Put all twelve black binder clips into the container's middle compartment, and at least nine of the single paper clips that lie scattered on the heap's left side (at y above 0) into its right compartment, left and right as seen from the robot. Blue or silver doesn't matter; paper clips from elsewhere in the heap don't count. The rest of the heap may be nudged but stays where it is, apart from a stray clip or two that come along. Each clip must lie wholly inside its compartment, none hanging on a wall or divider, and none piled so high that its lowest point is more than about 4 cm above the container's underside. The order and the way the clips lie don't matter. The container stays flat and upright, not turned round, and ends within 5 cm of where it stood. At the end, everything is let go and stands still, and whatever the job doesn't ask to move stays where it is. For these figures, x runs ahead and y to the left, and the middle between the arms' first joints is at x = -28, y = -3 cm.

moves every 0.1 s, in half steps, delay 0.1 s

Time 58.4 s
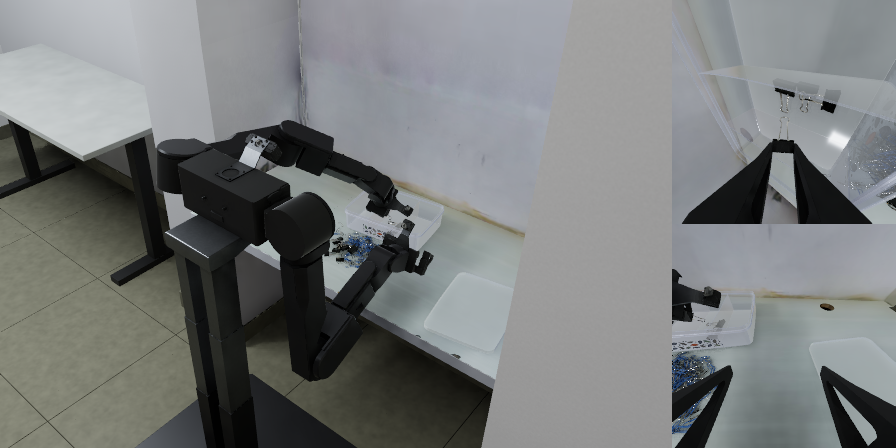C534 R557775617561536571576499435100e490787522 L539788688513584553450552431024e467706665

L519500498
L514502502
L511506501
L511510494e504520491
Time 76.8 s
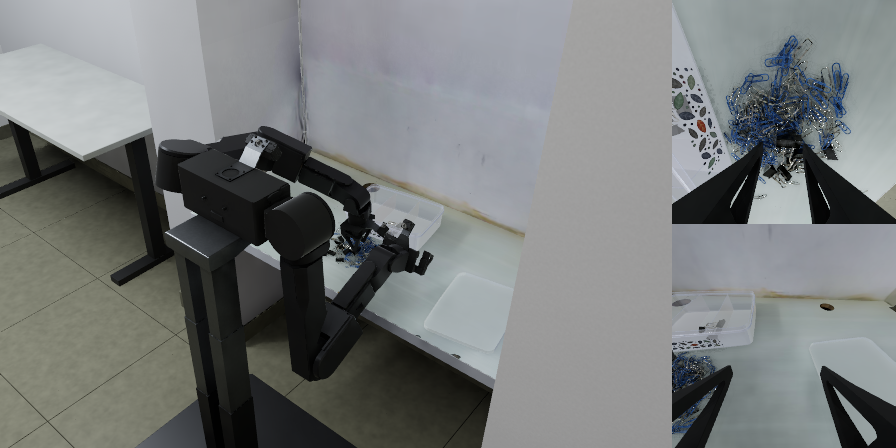C534 R557775617561536571576499435100e490787522 L517797653505600507442508419046e449715677

L489518491
L490520493
L489518495
L491514496
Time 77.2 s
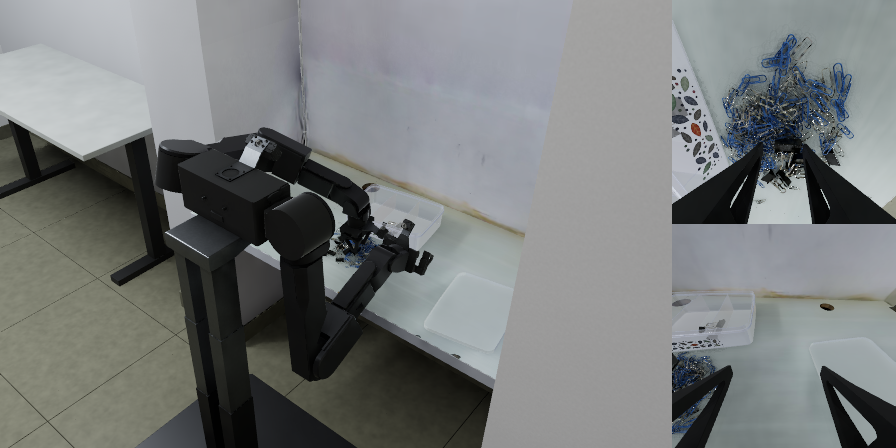C534 R557775617561536571576499435100e490787522 L516799652506600507442509419046e449716677

L495508497
L495508497
L495508497
L495508497
L495508497
L495506497
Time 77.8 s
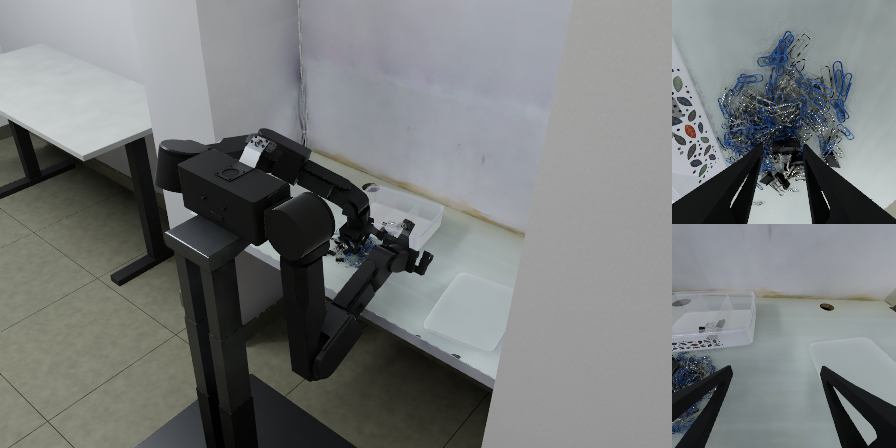C534 R557775617561536571576499435100e490787522 L516800652506600507441509419046e449717677

L496502498
hold
hold
hold
L497502501500500500460
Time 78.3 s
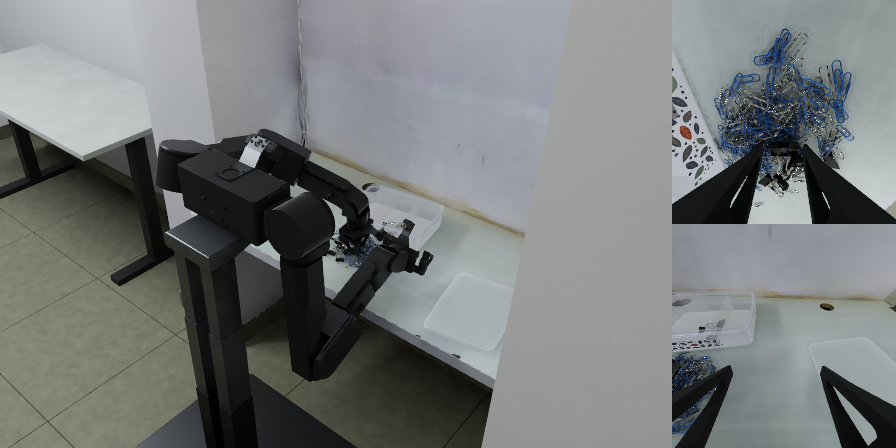C534 R557775617561536571576499435100e490787522 L516800652505600507441509419046e449717677

L496502498500500500460
L496502498500500500469
L496502498500500500469
L496502498500500500469
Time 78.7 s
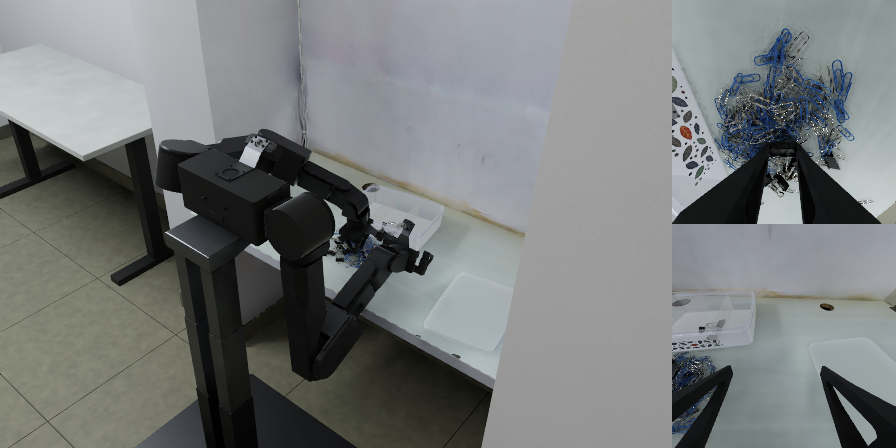C534 R557775617561536571576499435100e490787522 L516800652505600507441509419031e449717677

L496502498
L496502498
L496502498
L496502498
L496502498
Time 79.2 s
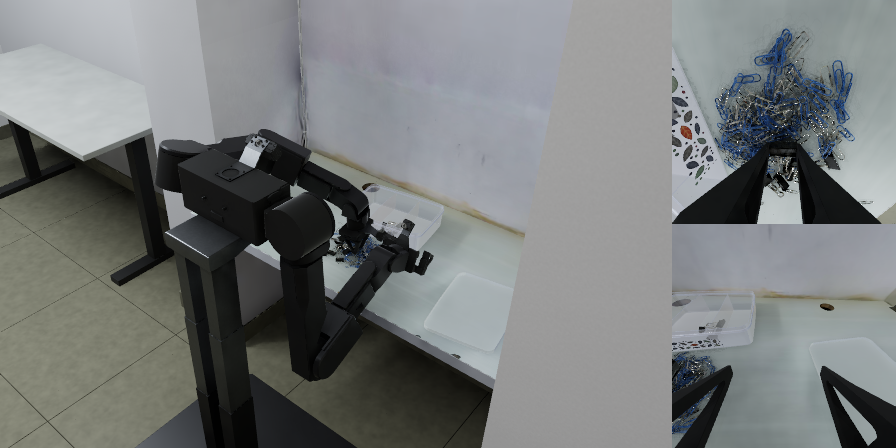C534 R557775617561536571576499435100e490787522 L516800652506600507441509419031e449717677

L496500498
L496502500
hold
hold
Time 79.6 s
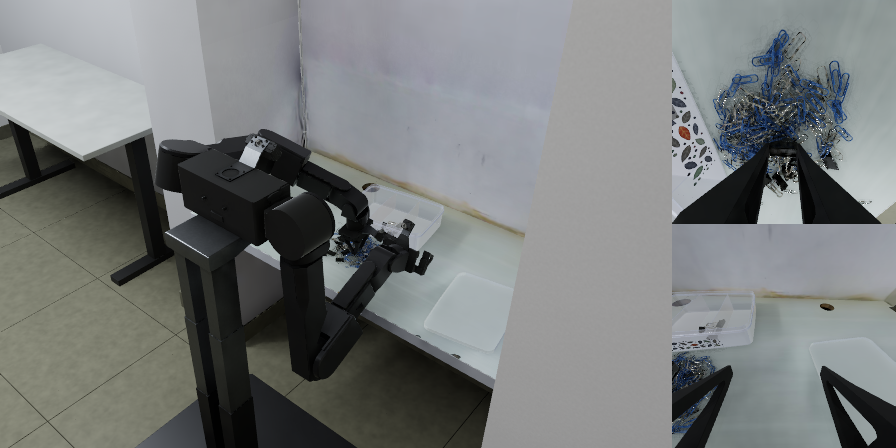C534 R557775617561536571576499435100e490787522 L516800651506600507441509420031e449717677

hold
L512470508502500496490
L525440514504500491490
L537406524505498480490
L550378536509498471490
L553384548510498469490
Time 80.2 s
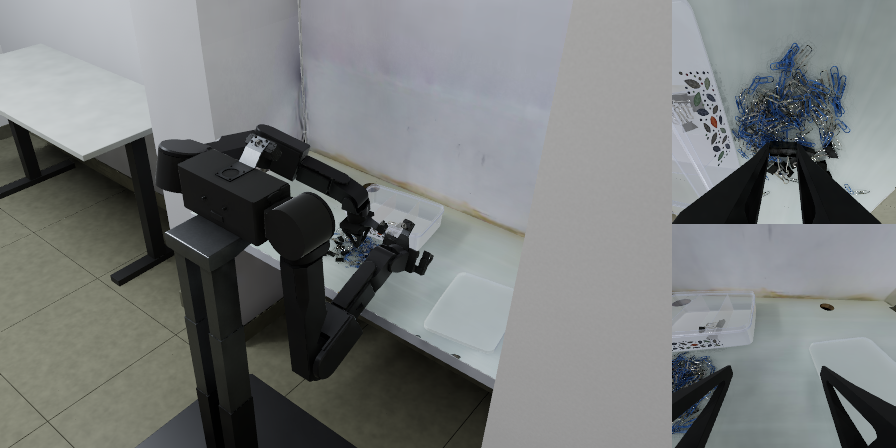C534 R557775617561536571576499435100e490787522 L518791654512599510442515420031e447713679

L553404548510498469490
L556440550507498475490
L557464553506498478490
L558476564508494482490
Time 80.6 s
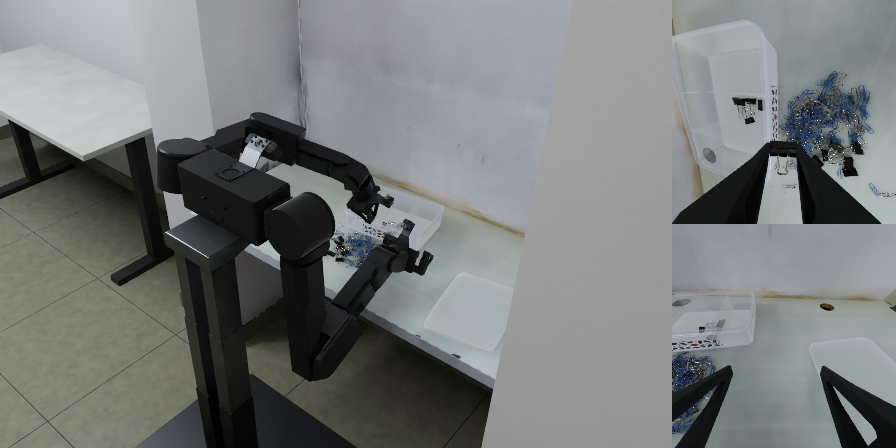C534 R557775617561536571576499435100e490787522 L528777663531594515447530421031e445705681

L561478563507494481490
L568474558507496479490
L566474561507494481490
L546478543506494487490
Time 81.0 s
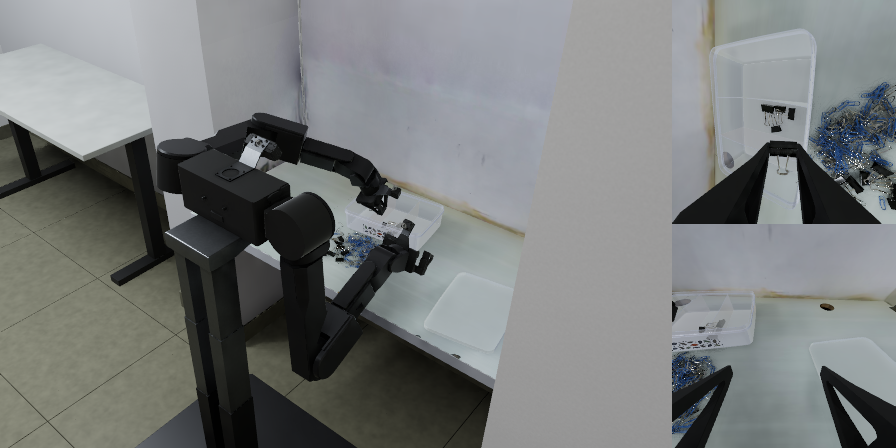C534 R557775617561536571576499435100e490787522 L538777673542589519452539421031e447705680

L546480548506494487490
L559484549506498483490
L560486556508494484490
L545514550505494489490
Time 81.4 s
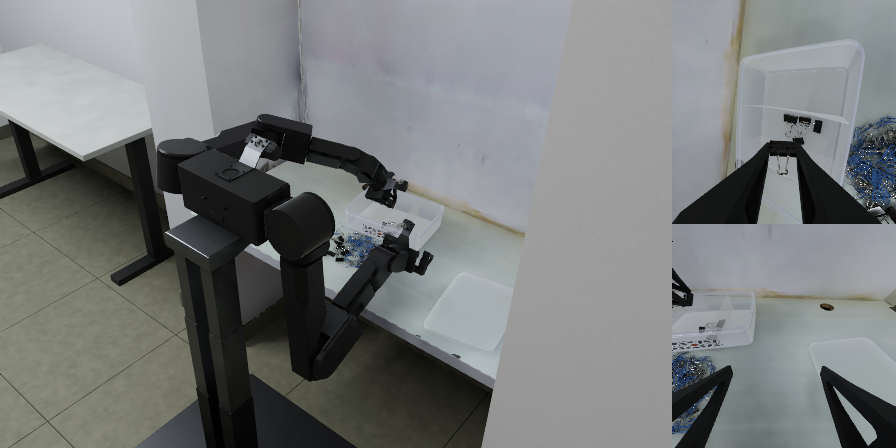C534 R557775617561536571576499435100e490787522 L547775682551583522458547422031e451706678

L535538543503496493490
L526550534
L516550523
L517532521
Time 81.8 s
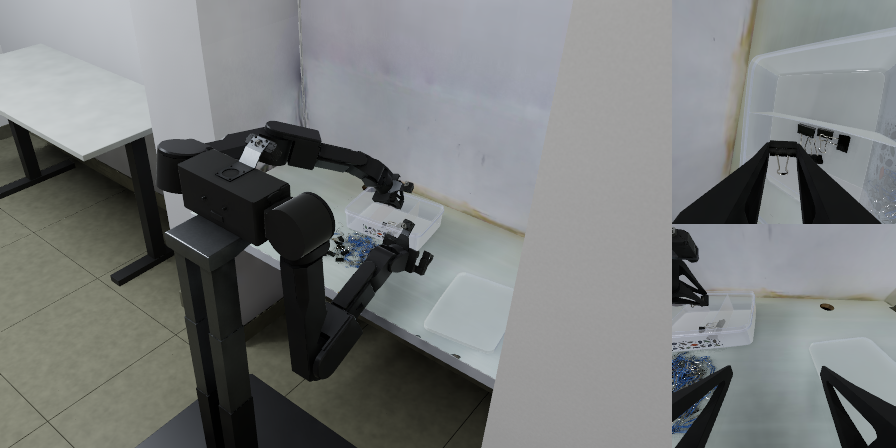C534 R557775617561536571576499435100e490787522 L553782688555580523460550423031e457709673

L514522517
L510520516
L509516509
L510510507
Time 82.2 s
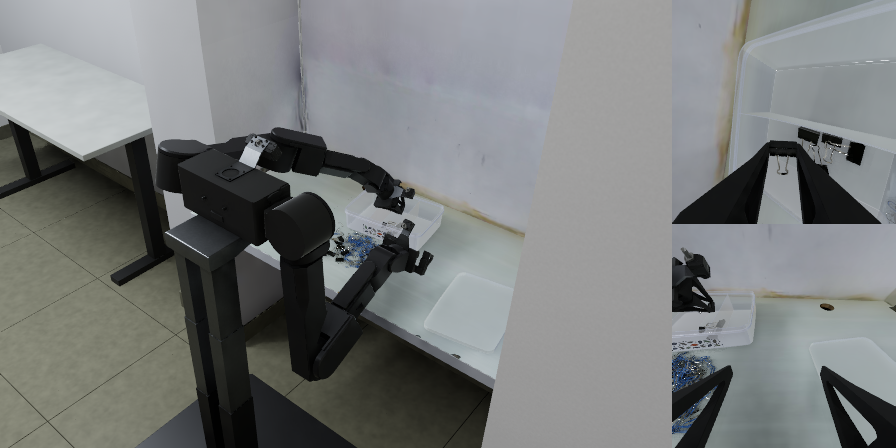C534 R557775617561536571576499435100e490787522 L554789691555580524461550423031e460713669

L513506506
L511508505
L511508505
L509510504
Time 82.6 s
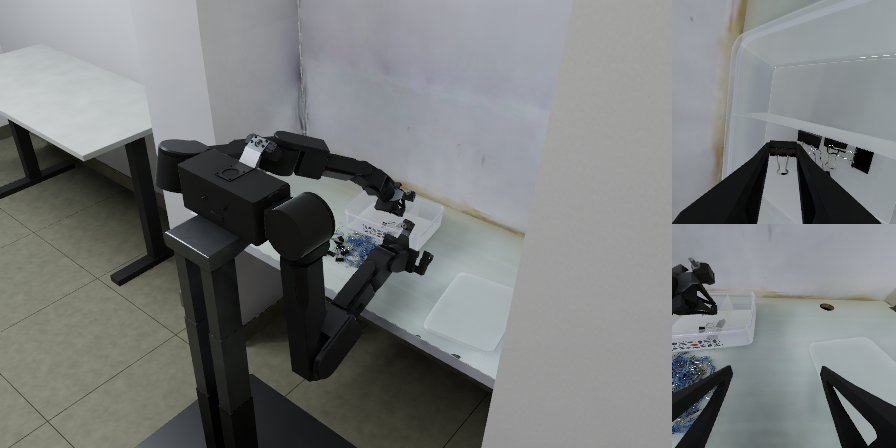C534 R557775617561536571576499435100e490787522 L554791692555580525461550423031e462714667

L509502504
L508496502
L508492502
L508490502
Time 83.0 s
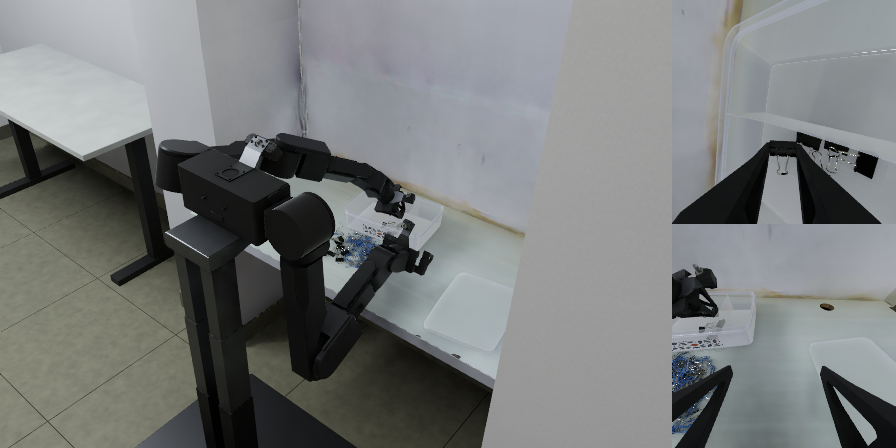C534 R557775617561536571576499435100e490787522 L554793692554580525461550422031e463715666

L509492500
L509492500
L509492500
L507492499
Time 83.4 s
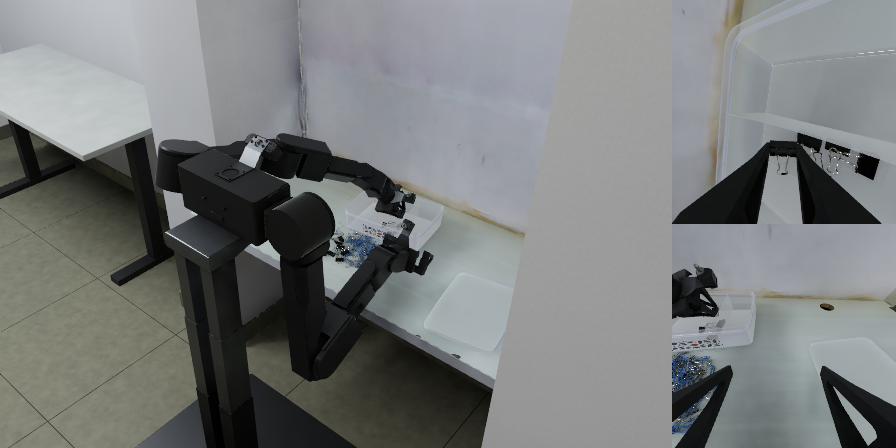C534 R557775617561536571576499435100e490787522 L555793692554580525462550422031e464715666

L506492501
L506492501
L506492501
L504492500
L504492500
L505494498
L504494500
L504492500
L504492500
L504492500
L504494500
L505494498
L504494500
L504492500
L504492500
L504492500
L504494500
L505494498
L504496500501500498514
L504494500501500498508
L503496497500500500507
L503496499
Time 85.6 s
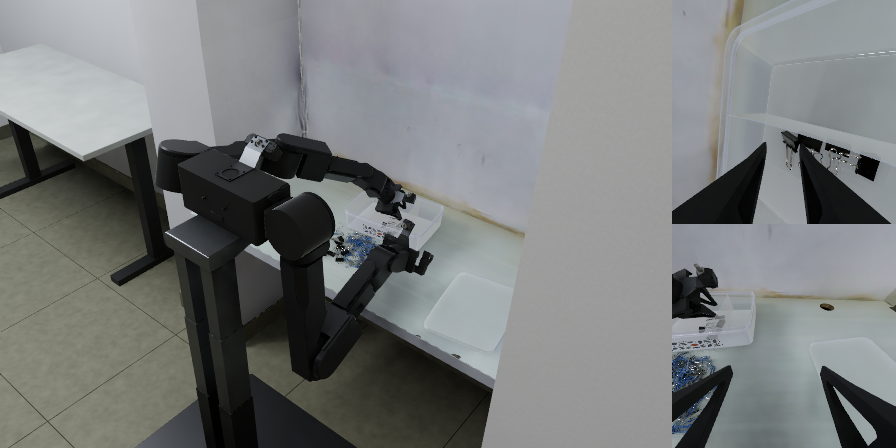C534 R557775617561536571576499435100e490787522 L555793692554580525462550423038e464715665

L503496497
L505494498
L495464487
L488436474
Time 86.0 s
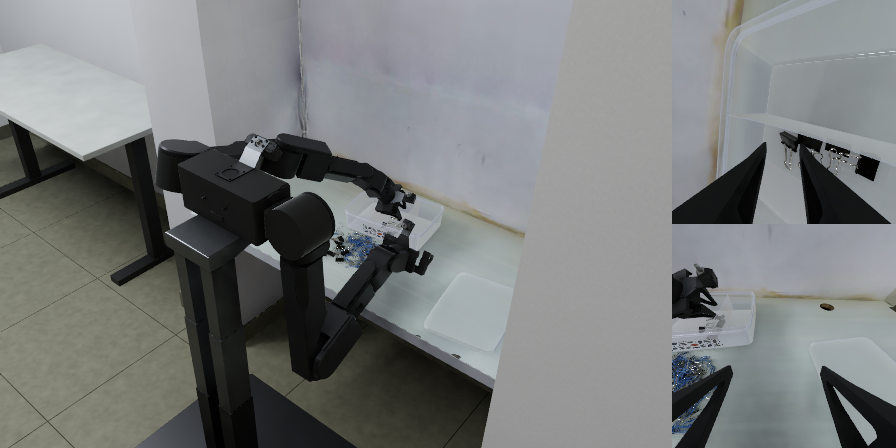C534 R557775617561536571576499435100e490787522 L554793692553581526462550423038e463714667

L480410458495506496500
L476396456497506497500
L466426440495512506500
L457460430493516515500
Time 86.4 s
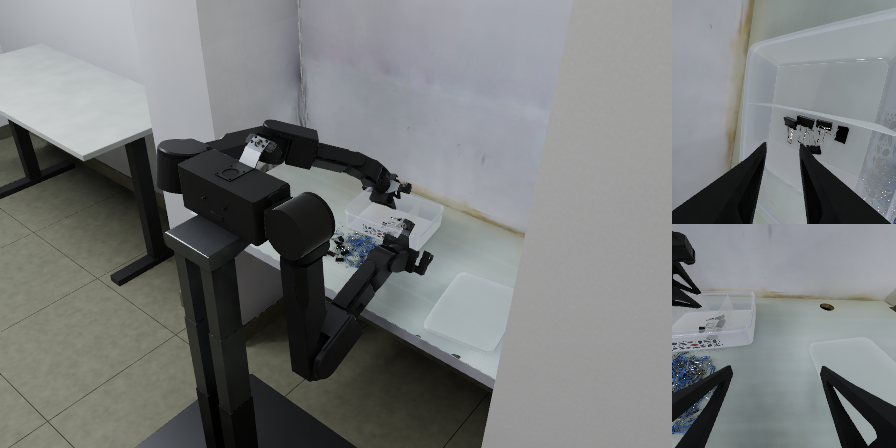C534 R557775617561536571576499435100e490787522 L548779688550582527460550423038e454708675

L463480441494512513500
L457490450494512513500
L447496452493512519500
L446492455495512520500
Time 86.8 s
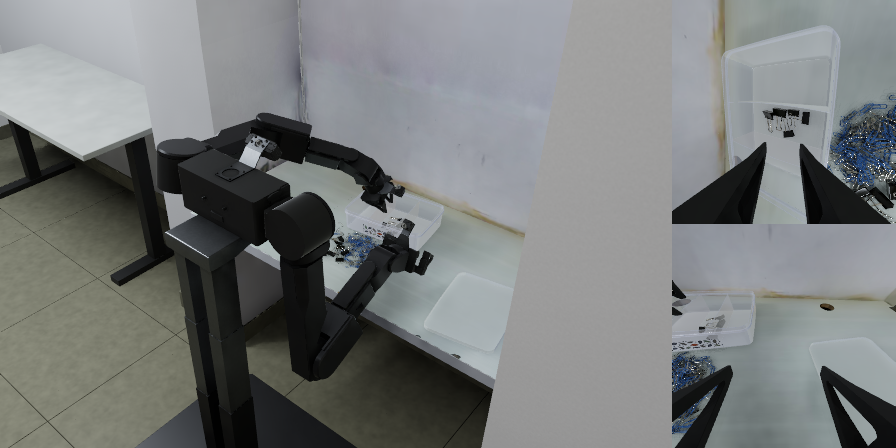C534 R557775617561536571576499435100e490787522 L539777676542589520449541425038e449704679

L450490455496514518500
L444496450493514521500
L445498453493512521500
L448506456493514519500
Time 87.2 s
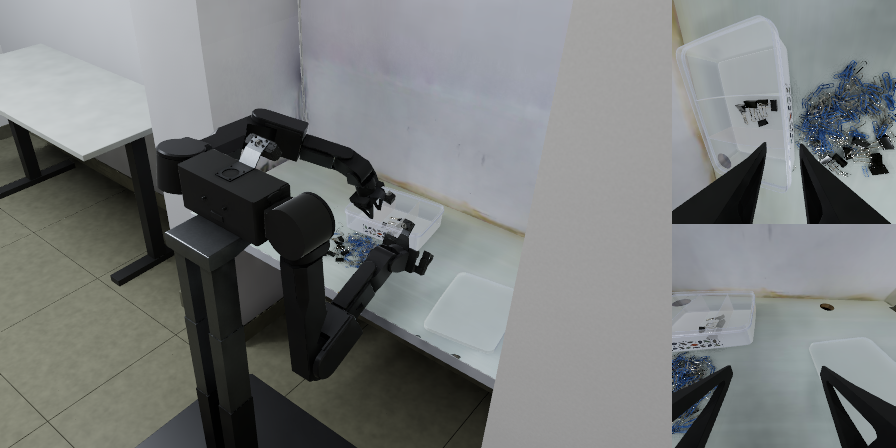C534 R557775617561536571576499435100e490787522 L529777667529595514437529428038e446702681

L447512453493514521500
L449516459493512519500
L452524460492514518500
L450536460490512522500e506504496
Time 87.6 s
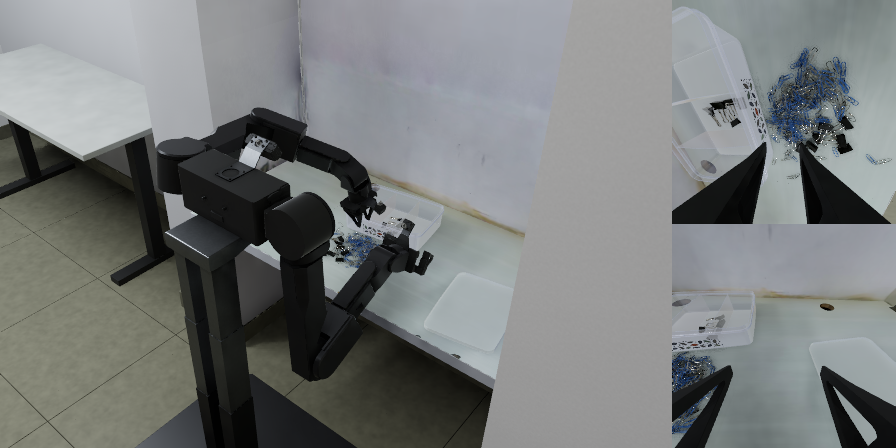C534 R557775617561536571576499435100e490787522 L519780658516598507427517434038e446702681

L455538464493510521500
L464540468495510515500
L479536464493508510500
L483534470494508508500
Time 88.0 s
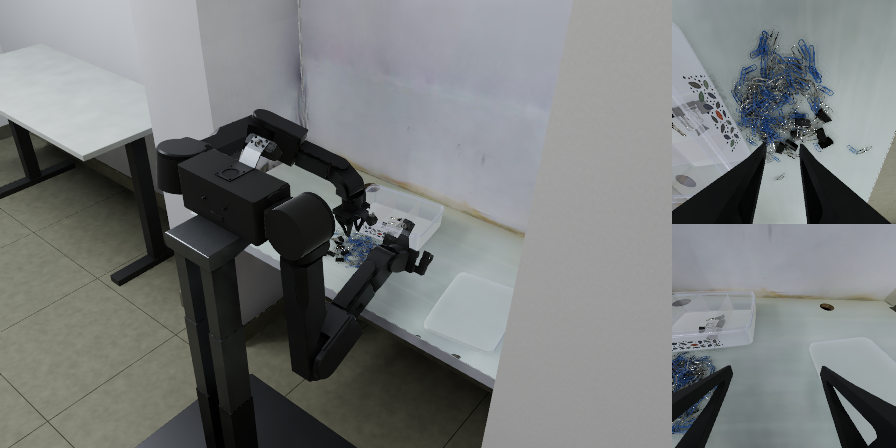C534 R557775617561536571576499435100e490787522 L512787655505600504423506437038e446703681

L489524480495506506500
L495520491
L502520501
L502520501
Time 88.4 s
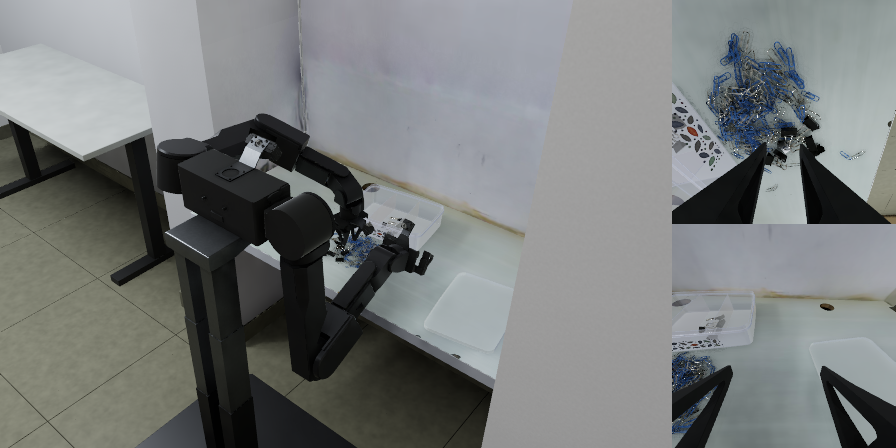C534 R557775617561536571576499435100e490787522 L509792650501600500420501440038e448706679

L501518498
L503516499
L503518499
L502518501
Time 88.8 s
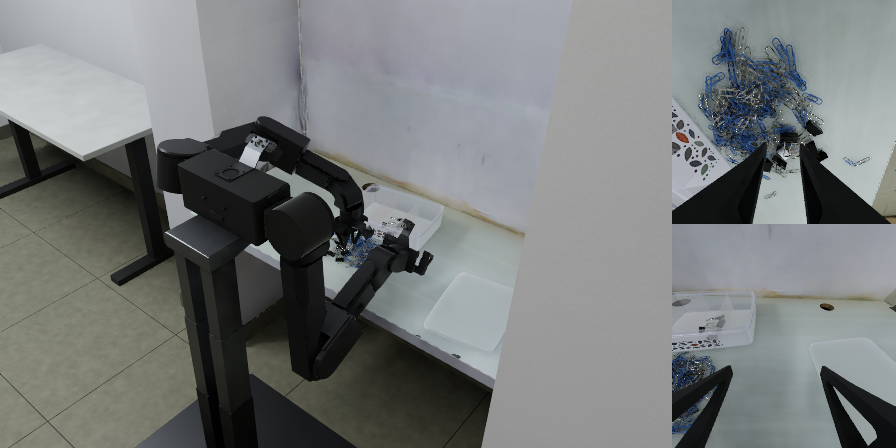C534 R557775617561536571576499435100e490787522 L509795650501600500420501440038e448708679

L501510498
L503504499
hold
hold
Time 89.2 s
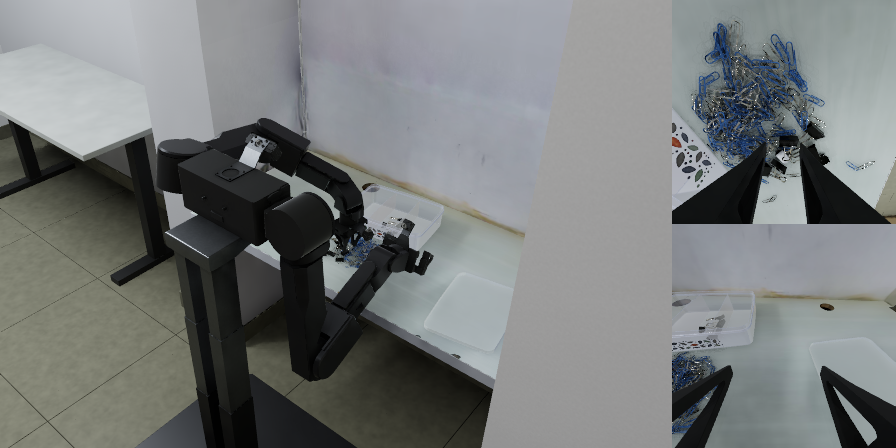C534 R557775617561536571576499435100e490787522 L509797650500600500420500440038e449710679

L498504499
L493506501500502500500
L491506500
L487508499
L487512500500502500500
L485516500
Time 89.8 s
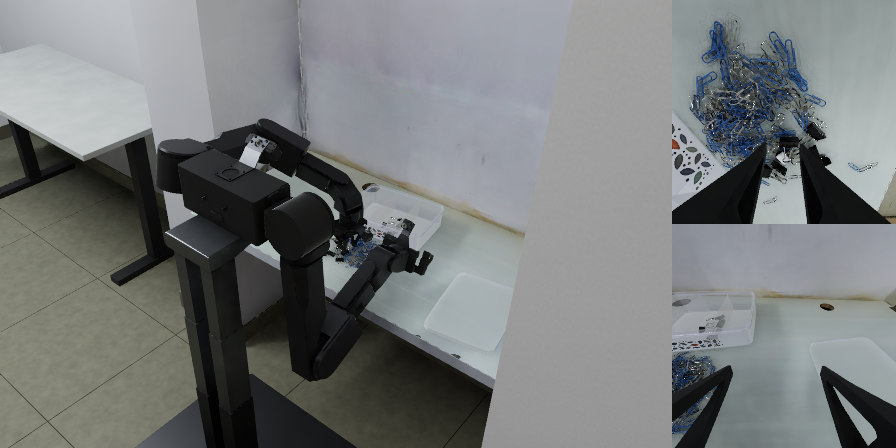C534 R557775617561536571576499435100e490787522 L509798650501600501419501441038e449710678

L487516500
L489516499
L493516501
L495512502
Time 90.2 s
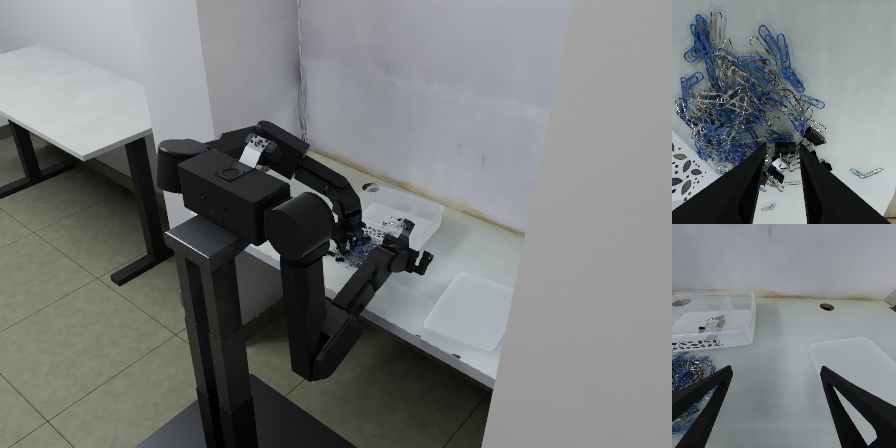C534 R557775617561536571576499435100e490787522 L507801650501600500418501442038e448712678

L496506505
L497504507
L497504505
L497504505
L497504505
L497504505
L497504507
L497502505
L497502503
L498502504
L497502503
L497502503
L497502503
L497502503
L497502503
L497502503
L497502503
L497502503
L497502503
L497502503
hold
L500500500
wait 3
L497500503
L496500505
L495504506
L495510506
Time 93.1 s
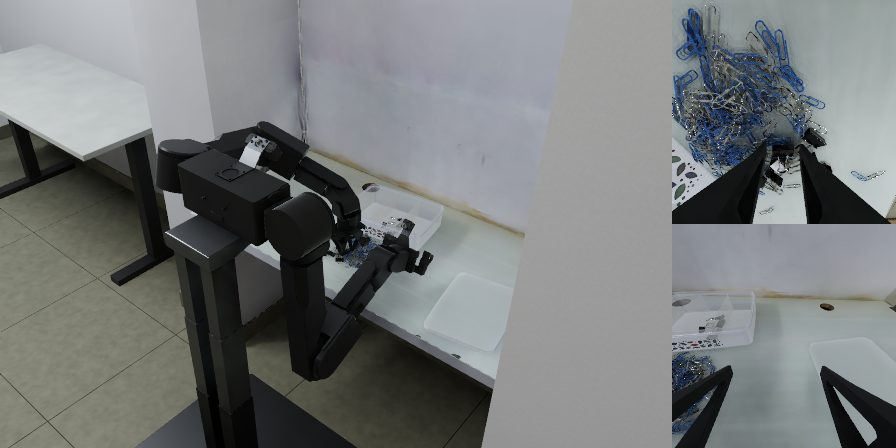C534 R557775617561536571576499435100e490787522 L507802650501600500419501442038e448712678

L495508506
L500500500
L500500500500500500500
hold
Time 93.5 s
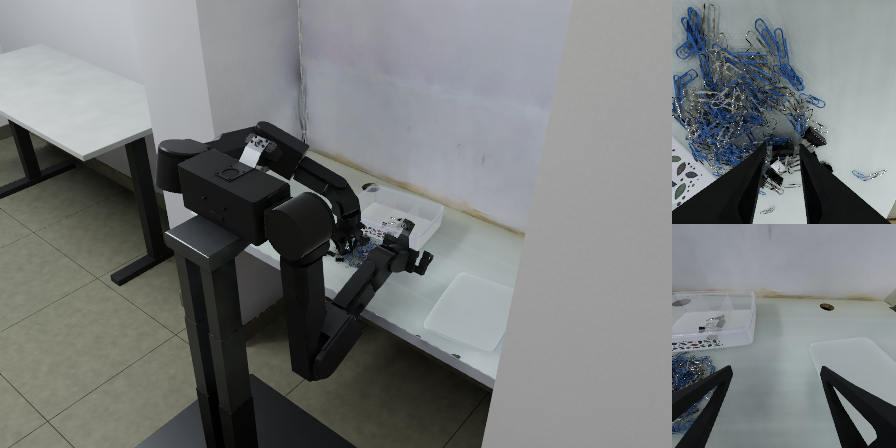C534 R557775617561536571576499435100e490787522 L507802650501600500418501442038e448712679

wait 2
L500496500
L499490502
L496492505
L493492510
L496498509
L498504504
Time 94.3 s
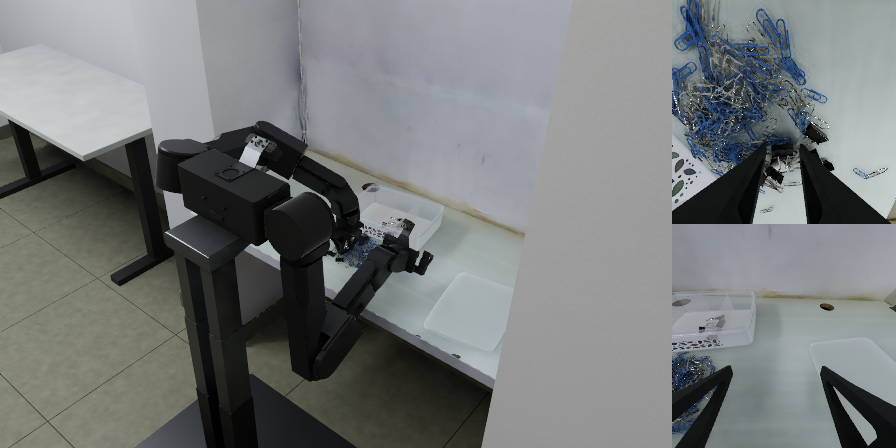C534 R557775617561536571576499435100e490787522 L506802651501600500419501442038e447712679

L501506498
L500510500
L498510499
L499510497
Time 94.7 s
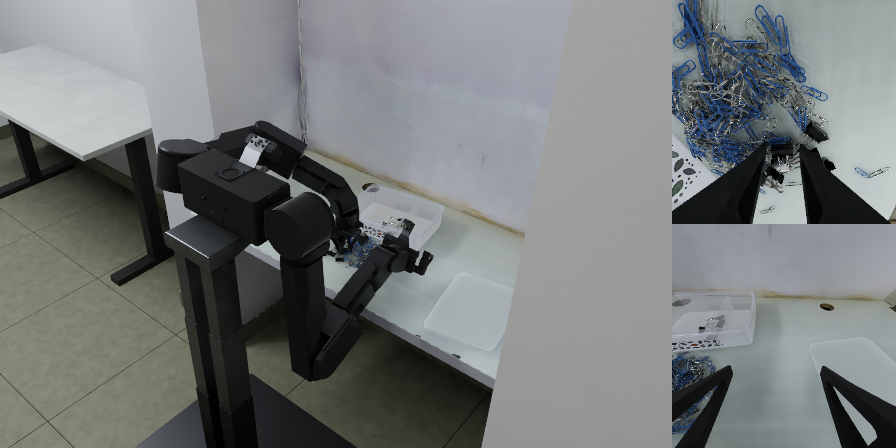C534 R557775617561536571576499435100e490787522 L506802652502600499418501442038e447712679

L497508497
L496508498
L497508497
L499508497
L499508497
L497508497
L499508497
L499508497
L499508497501500503461
L498506499501500503461
L495508491499502502476
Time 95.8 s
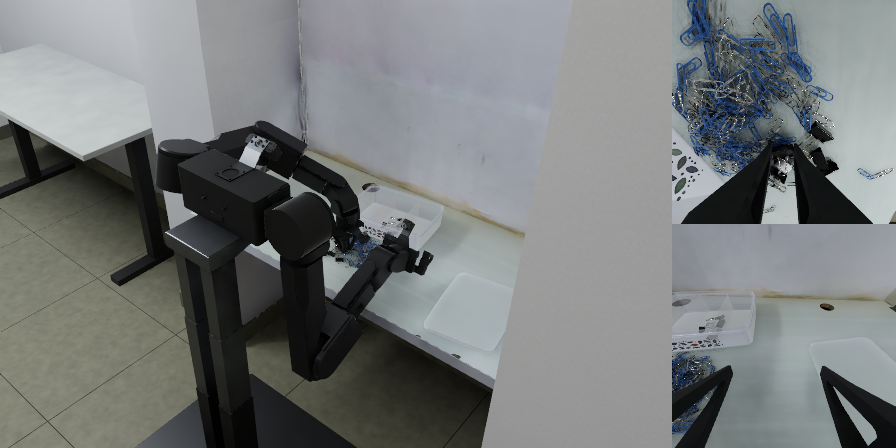C534 R557775617561536571576499435100e490787522 L507802653502600500419502441024e447712679

L495508491499502502476
L495508491499502502476
L495508491
L495506491
L495506491
L495508491
L495508491
L498480495500502500490
L503454497501500498490
L524422511504494491490
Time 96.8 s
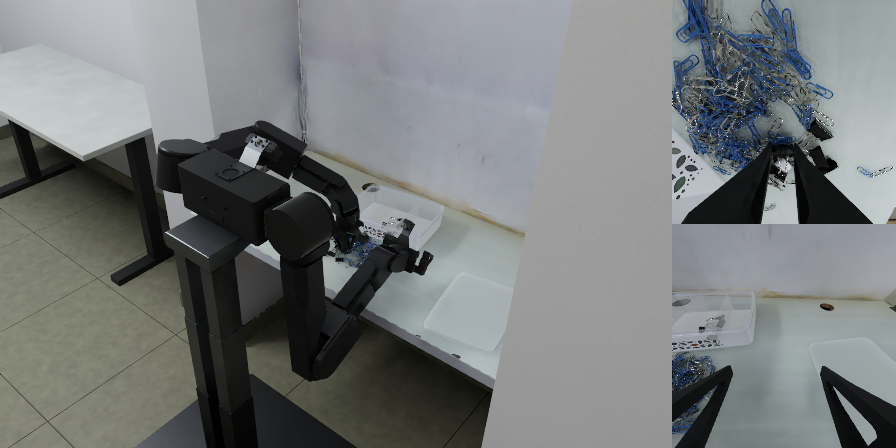C534 R557775617561536571576499435100e490787522 L505801653501600500419501441024e446711680

L547396522510490483490
L563382525511488476490
L563384520509488476490
L565406526508488477490
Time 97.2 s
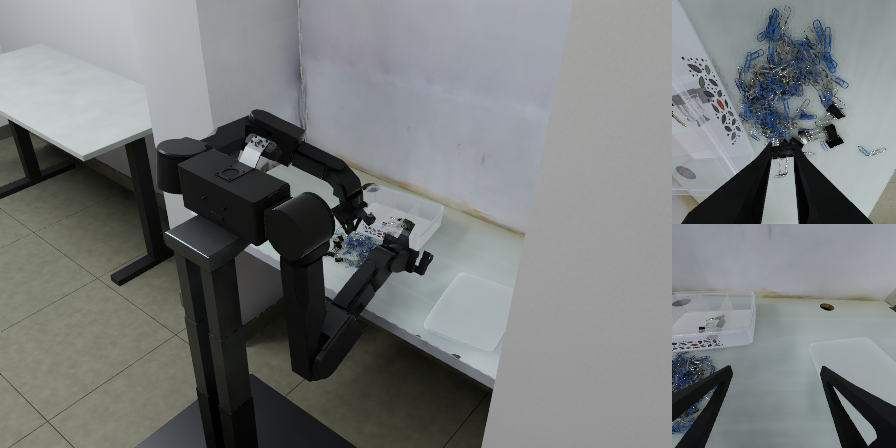C534 R557775617561536571576499435100e490787522 L512786660509599509427512433024e444703682

L574418532509488476490
L577446538508488477490
L580462537507490481490
L578472531506490483490
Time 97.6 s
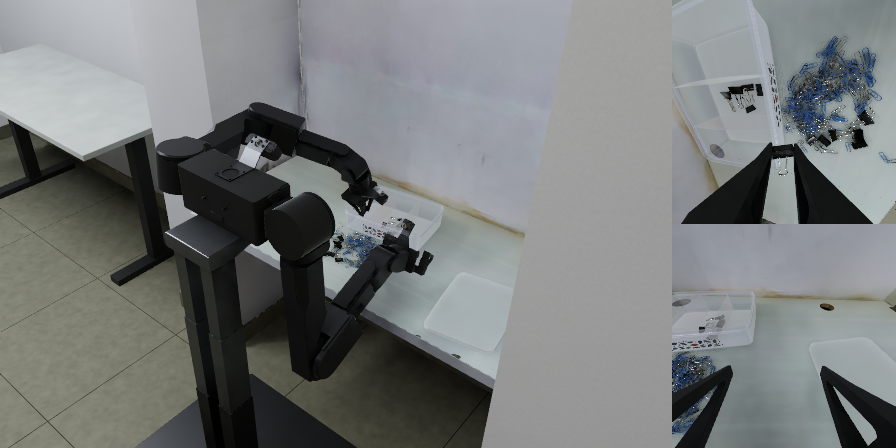C534 R557775617561536571576499435100e490787522 L523776668520597515436525427024e445698682

L579474534507490481490
L575476537506488483490
L577476538508488484490
L556476517506494487490
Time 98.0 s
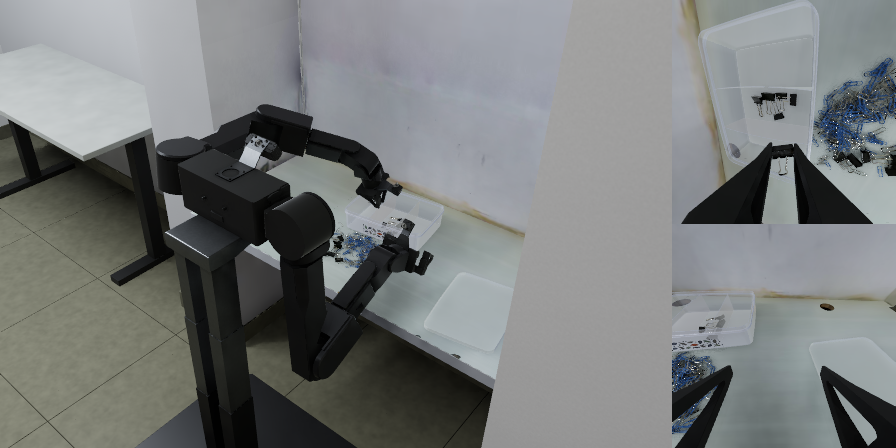C534 R557775617561536571576499435100e490787522 L534774676528594521444533424024e450698679

L551494513503494488490
L558512522502494486490
L549512514502494490490
L529530500
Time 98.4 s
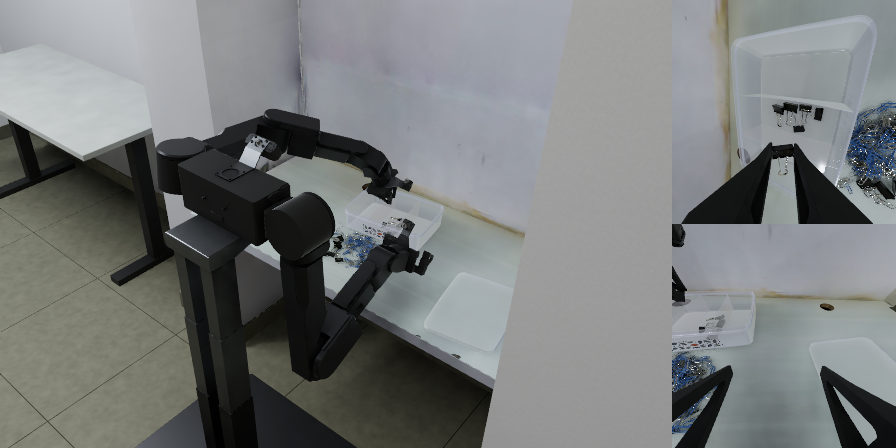C534 R557775617561536571576499435100e490787522 L544775683535590526453541422024e456701674

L522544499
L515560496
L513536491
L518520490
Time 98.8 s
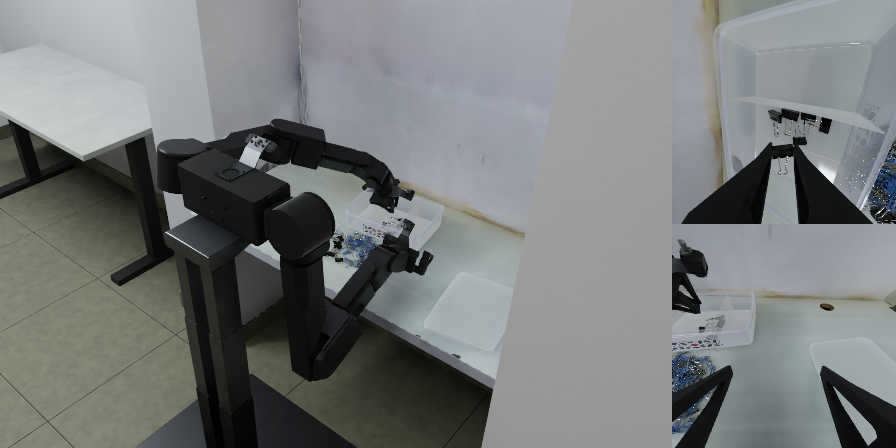C534 R557775617561536571576499435100e490787522 L546786685535590527455541421024e460707671

L519518491
L519518491
L515520487
L513516486
